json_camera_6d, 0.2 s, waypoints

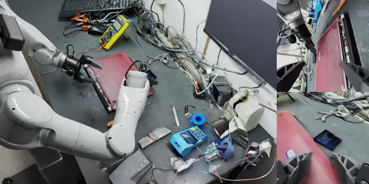R 28 -58 1299, 15 -12 98, 98 17 -13, 43. L -198 -85 1256, 91 37 19, -41 73 55, 75. Camera 1001, 0 -63 -77
{"right": {"position": [0.028, -0.058, 1.299], "rotation": [0.147, -0.979, -0.145, 0.977, 0.166, -0.131], "gripper": 0.043}, "left": {"position": [-0.198, -0.085, 1.256], "rotation": [-0.071, 0.575, -0.815, -0.411, 0.728, 0.549], "gripper": 0.075}}

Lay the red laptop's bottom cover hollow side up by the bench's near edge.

{"right": {"position": [0.027, -0.061, 1.298], "rotation": [0.146, -0.978, -0.150, 0.977, 0.166, -0.131], "gripper": 0.044}, "left": {"position": [-0.200, -0.080, 1.260], "rotation": [-0.069, 0.575, -0.816, -0.415, 0.727, 0.547], "gripper": 0.076}}
